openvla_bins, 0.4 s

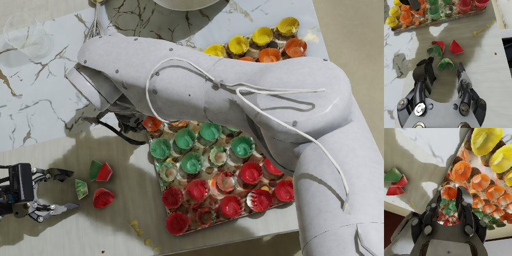R -81 -15 924, 16 28 95, 70 -71 9, 36. L -241 125 948, 93 -11 34, 19 96 -20, 50. Camera 874, -27 -30 -92

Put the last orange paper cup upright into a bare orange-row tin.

129 129 133 128 128 128 74 129 129 134 128 128 128 106
